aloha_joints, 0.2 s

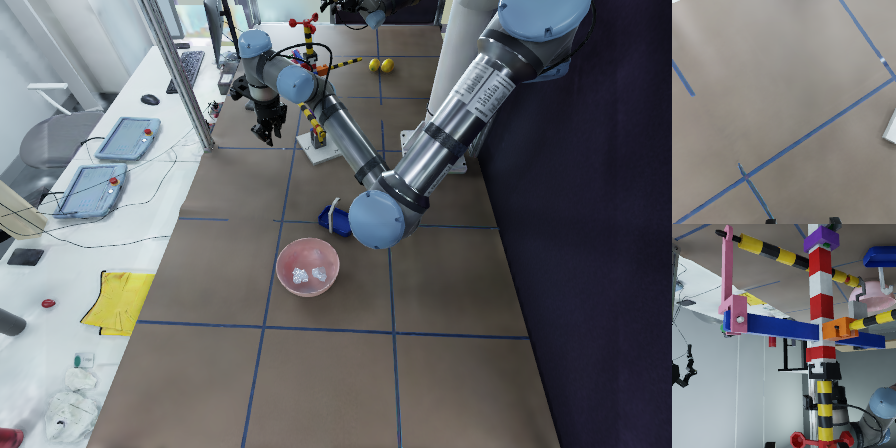R joints 51 -85 121 -9 107 -149, 446 -220 479, 47 86 -22, -88 48 1, 44. L joints -65 -126 -105 -72 -134 -8, 593 311 332, 4 -11 -99, -52 -85 8, 37. Camera 360 1117 1016, 3 -58 -82, -100 -4 -2
[-1.142, -2.192, -1.831, -1.253, -2.345, -0.144, 0.42, 0.892, -1.492, 2.118, -0.151, 1.870, -2.608, 0.50]

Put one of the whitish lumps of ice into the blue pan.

[-1.171, -2.068, -1.720, -1.246, -2.349, -0.146, 0.43, 0.892, -1.492, 2.118, -0.151, 1.870, -2.608, 0.51]
